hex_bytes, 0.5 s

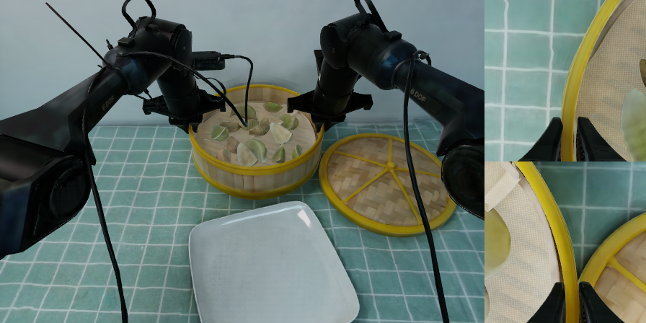R 139 432 506, 1 95 32, 100 -1 0, 7. L -112 429 507, 0 95 32, 100 0 0, 7. Camera 538, -2 72 69, 100 3 0

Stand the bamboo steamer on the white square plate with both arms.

7EE7F7807800800800FFF7EE7F580C7FA8027FEFFF
